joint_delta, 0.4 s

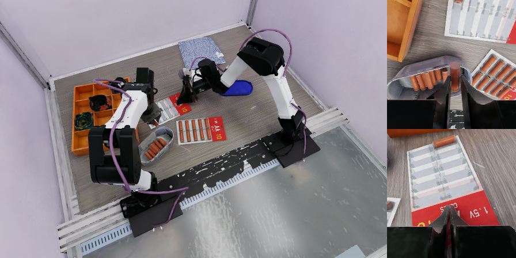R joints 28 127 59 44 -51 -12, 360 39 21, 12 96 -26, 98 -16 -13, 0. L joints -27 78 55 -45 -9 -40, 254 186 108, 39 -3 -92, 25 -96 14, 13. Camera -265 248 873, 47 -21 -86, -42 -91 0

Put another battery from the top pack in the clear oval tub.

R500516492464512500500 L449414403460471394487
